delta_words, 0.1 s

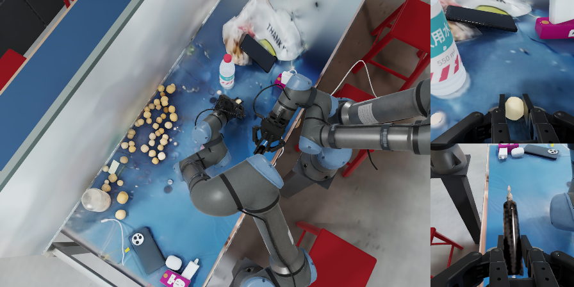R 145 1262 307, -41 65 -64, -84 0 54, 24. L 78 1396 567, 50 57 65, 80 0 -60, 23. Camera 1413, -2 96 26, 100 2 0

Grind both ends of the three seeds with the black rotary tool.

R right 0 close 23 L right 0 tipaway 0 close 23
